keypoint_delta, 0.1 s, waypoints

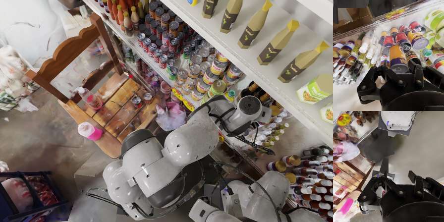R 143 878 -153, -9 100 -1, 13 0 -99, 72. L 421 973 279, 37 92 15, -43 3 90, 72. Camera 1335, 0 95 30, 100 0 0

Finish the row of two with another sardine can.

R500500500500500505500500496 L482475495502500496498501504
